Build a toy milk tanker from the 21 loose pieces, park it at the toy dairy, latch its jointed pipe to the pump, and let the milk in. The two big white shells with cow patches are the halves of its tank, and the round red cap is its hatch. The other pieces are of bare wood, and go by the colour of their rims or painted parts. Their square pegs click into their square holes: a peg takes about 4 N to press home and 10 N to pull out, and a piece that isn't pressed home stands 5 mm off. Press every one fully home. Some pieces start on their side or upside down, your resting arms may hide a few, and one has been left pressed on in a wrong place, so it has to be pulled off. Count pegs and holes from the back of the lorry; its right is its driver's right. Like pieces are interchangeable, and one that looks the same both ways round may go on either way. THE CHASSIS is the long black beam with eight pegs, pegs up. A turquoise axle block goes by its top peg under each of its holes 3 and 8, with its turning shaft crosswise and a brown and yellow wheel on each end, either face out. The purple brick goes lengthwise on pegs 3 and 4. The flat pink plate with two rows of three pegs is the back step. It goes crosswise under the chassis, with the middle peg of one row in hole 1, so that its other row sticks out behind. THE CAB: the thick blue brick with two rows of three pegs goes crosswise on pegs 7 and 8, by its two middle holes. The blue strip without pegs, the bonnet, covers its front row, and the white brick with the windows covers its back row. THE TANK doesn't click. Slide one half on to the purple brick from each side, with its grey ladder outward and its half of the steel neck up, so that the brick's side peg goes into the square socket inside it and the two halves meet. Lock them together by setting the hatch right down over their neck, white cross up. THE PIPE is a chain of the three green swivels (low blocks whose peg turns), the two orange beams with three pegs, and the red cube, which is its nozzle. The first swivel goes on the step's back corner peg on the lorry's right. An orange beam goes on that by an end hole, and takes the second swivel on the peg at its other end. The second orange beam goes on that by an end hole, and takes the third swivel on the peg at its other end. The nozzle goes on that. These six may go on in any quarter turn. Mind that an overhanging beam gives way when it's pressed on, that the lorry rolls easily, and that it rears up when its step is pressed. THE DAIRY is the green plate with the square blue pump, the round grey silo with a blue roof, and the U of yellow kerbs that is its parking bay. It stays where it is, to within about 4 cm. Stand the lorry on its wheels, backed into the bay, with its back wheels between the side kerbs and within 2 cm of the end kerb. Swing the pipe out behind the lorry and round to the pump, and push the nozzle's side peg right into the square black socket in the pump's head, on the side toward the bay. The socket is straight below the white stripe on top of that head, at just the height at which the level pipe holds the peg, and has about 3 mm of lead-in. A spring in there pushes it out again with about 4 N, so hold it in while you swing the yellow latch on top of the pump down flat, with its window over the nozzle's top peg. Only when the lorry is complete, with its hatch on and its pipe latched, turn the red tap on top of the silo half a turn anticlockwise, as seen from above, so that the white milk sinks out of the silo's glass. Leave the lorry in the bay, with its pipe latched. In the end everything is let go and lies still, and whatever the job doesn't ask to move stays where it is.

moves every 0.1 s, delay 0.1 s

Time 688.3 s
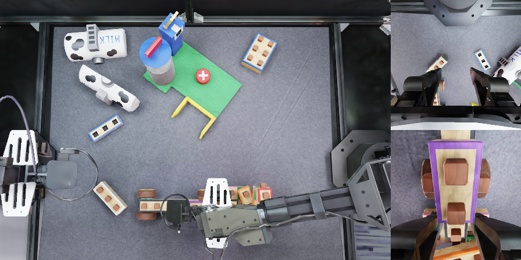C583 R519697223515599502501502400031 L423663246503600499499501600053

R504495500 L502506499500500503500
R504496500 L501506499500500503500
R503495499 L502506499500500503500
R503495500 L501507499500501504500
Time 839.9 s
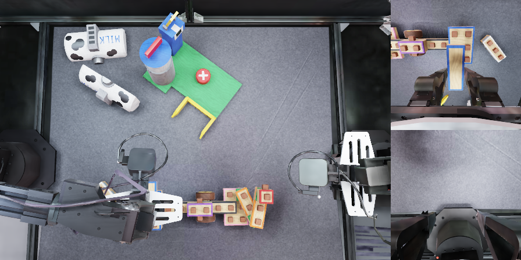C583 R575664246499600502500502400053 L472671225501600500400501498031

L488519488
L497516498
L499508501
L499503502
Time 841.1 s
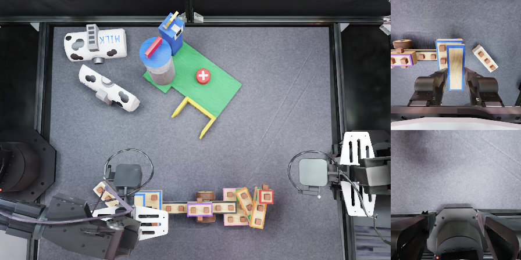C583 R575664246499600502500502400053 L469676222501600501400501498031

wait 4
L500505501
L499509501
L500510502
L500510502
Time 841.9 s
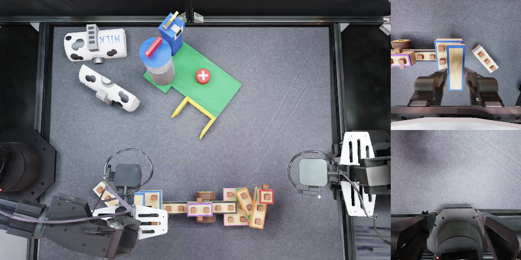C583 R575664246499600502500502400053 L468678222501600501400501498031

L501510502
L501509502
L501509501
L501509500
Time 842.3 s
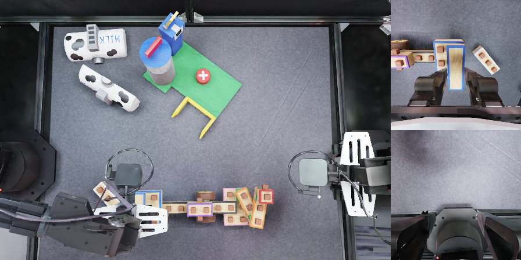C583 R575664246499600502500502400053 L468681222501600501400501498031

L501506501
L500504501
L500503501
L500503501
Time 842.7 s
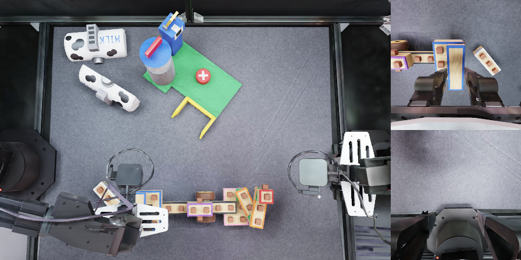C583 R575664246499600502500502400053 L468682222501600501400501498031

hold
L500502501
hold
L501501502
L501502502
L500502501
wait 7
L501500500
L501502500
L501503500
L500505500
L500505500
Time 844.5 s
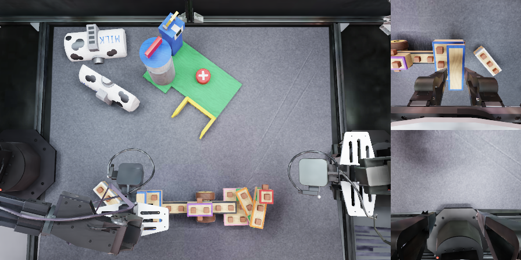C583 R575664246499600502500502400053 L468683222501600501400501497031

L499506500
L499504500
L498504501
L498503502
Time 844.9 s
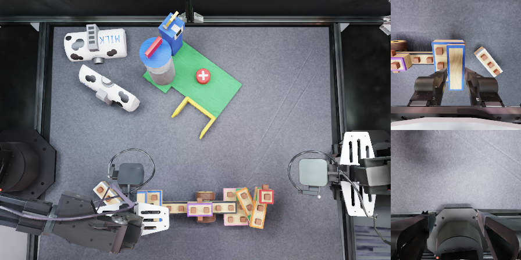C583 R575664246499600502500502400053 L468684222501600500400501497031

L498502501
hold
hold
hold
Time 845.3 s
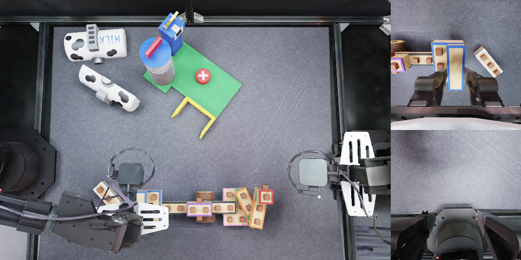C583 R575664246499600502500502400053 L468685222501600501400501498031

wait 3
L499503500
L499507501
L499509501
L498512502
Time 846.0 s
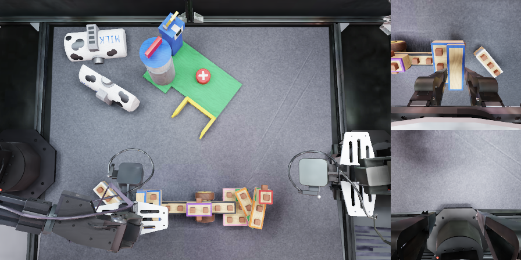C583 R575664246499600502500502400053 L468685222502600500400502498031

L497516502
L496517501
L496519502
L496519502
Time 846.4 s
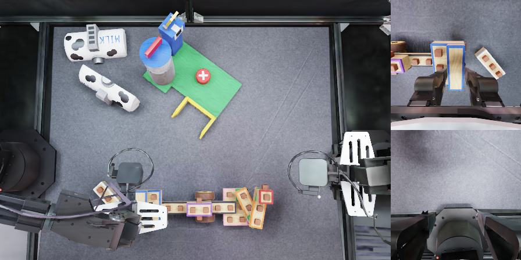C583 R575664246499600502500502400053 L468687222504600500400504498031

L495519502501500503490
L494518502502500504490
L492518503502500505490
L491518502502500505490
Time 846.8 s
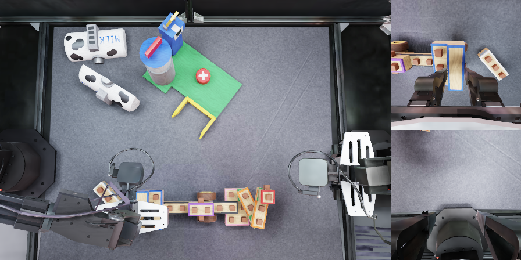C583 R575664246499600502500502400053 L469687222506600499400506498031

L492518502502500505490
L492518502502500505490
L493513503502499506490
L494507502502500505490
L496503501502500505490
L497499501501500505490
L499499500501500503490
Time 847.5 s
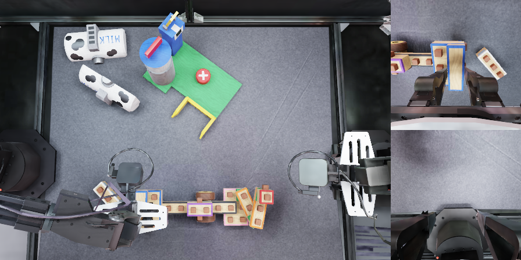C583 R575664246499600502500502400053 L468687222503600500400503498031

hold
hold
hold
L502500500
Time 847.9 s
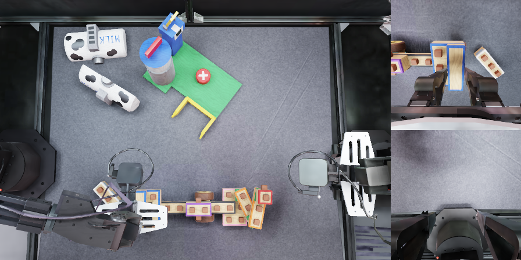C583 R575664246499600502500502400053 L468687222502600501400502498031

hold
hold
hold
hold
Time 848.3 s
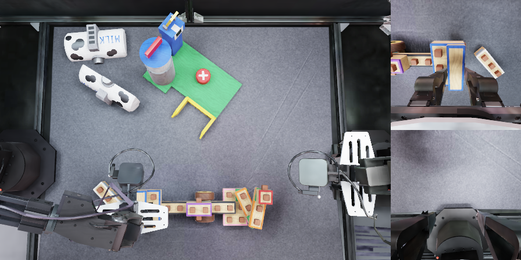C583 R575664246499600502500502400053 L468687222501600501400501498031

L501500500500500500514
L500500500500500501507
L501499500500500500505
L502498500
L502497499
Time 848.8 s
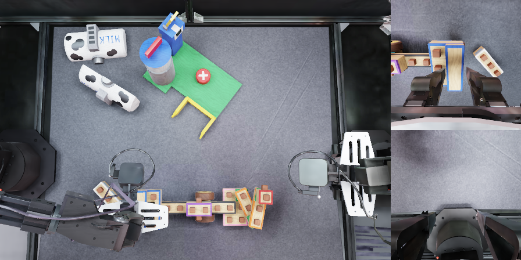C583 R575664246499600502500502400053 L467688223500600502400500498038

L502497499
L503497498
L502497498
L502490499
L502483499
L503478498
L503477499
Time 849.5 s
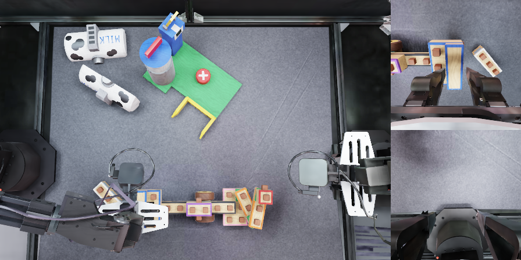C583 R575664246499600502500502400053 L467686223498600502400498498038

L503481498499500497500
L503487499499500497500
L502490499499500497500
L503492498498500497500
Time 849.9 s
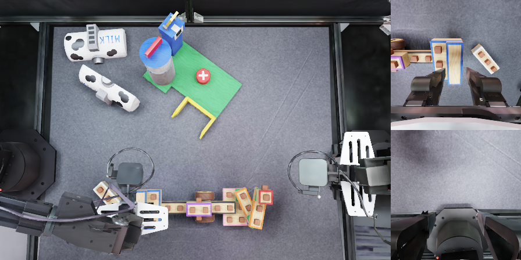C583 R575664246499600502500502400053 L467683223498600503400498498038

L503491498498500497500
L502492498498500497500
L503492498498500497500
L502493498
L502492498
L503491498499500497500
L503492498499500497500
L503492498499500497500
L503492498498500497500
L503492498498500497500
L502492497498500497500
L502493498
L503493498
L502480498499500497500
L501468498
L496459499498516496509
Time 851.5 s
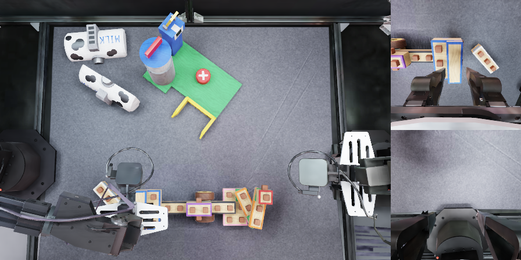C583 R575664246499600502500502400053 L467679223498600502400498498038

L491457502497531495509
L486469503496545494513
L482481503496553493508
L479491503497556493505
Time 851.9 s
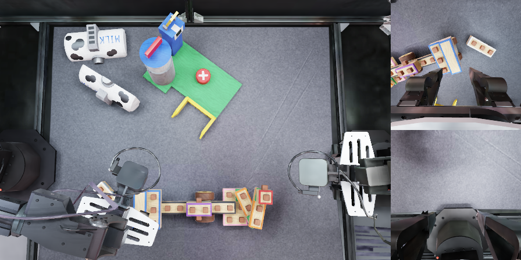C583 R575664246499600502500502400053 L463669224503600498412503548052

L479495504498556492500
L479497504499557491500
L479497503499557490500
L479499503500556490500
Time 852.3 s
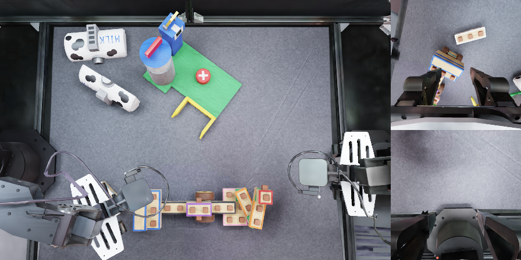C583 R575664246499600502500502400053 L455668225508599492470510595053

L479499503500555489500
L479500503502555488500
L480501503503555487500
L483515501502548488500
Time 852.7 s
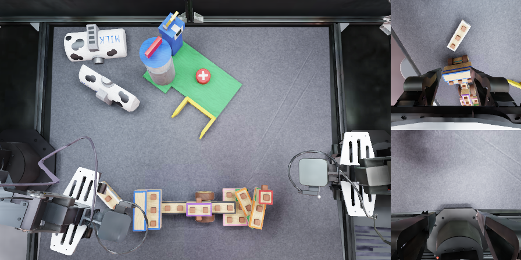C583 R575664246499600502500502400053 L447668226513598487543506590053

L487527501501540489500
L492545499500523494500
L498554497499508497500
L500553497
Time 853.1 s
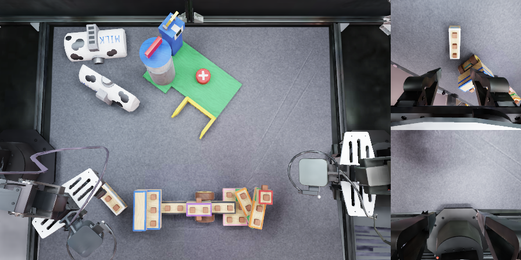C583 R575664246499600502500502400053 L443681227516597484572500570053

L501549497
L501539498
L500532497
L500519498
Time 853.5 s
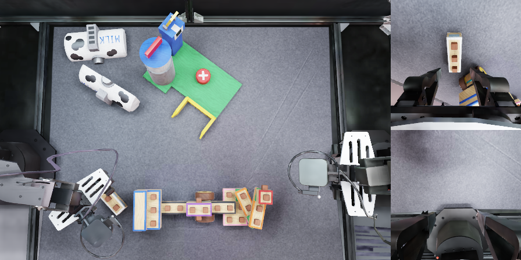C583 R575664246499600502500502400053 L443695227516597484572500570053

L499509498
L499504498
L499502497
L499503498
